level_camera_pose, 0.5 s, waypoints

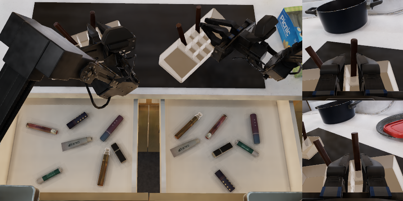R 160 734 537, -73 7 68, 68 17 71, 19. L -137 723 517, -43 15 89, 90 18 40, 19. Camera 810, 2 92 39, 100 -2 0
R540684384427507568568517571019 L466681379457515589590518540019

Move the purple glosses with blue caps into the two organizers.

R547678381428506569569516571018 L471676373458515590590517539018
